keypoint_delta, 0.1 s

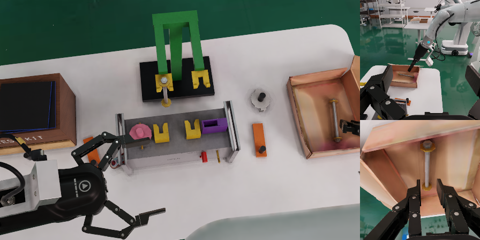R 461 901 316, 1 88 47, -100 -2 6, 25. L -28 518 103, 97 9 24, 24 0 -97, 103. Camera 980, 0 94 34, 100 0 0

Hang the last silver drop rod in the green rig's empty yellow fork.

R498512508505498502496499501
